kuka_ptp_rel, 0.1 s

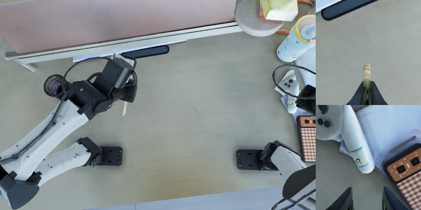R joints -30 67 48 -63 0 2, 178 -414 106, 13 -8 -99, -52 -85 0, 32. L joints -38 66 53 -50 -11 -20, 238 166 159, 48 -13 -87, -26 -97 0, 5. Camera -7 -7 860, 24 10 -97, 3 -100 -10

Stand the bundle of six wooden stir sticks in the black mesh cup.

R: GRIP(32.8)
L: PTP_REL {A1 2.64, A2 -1.54, A3 -0.79, A4 0.77, A5 1.30, A6 2.27}
L: GRIP(0.0)
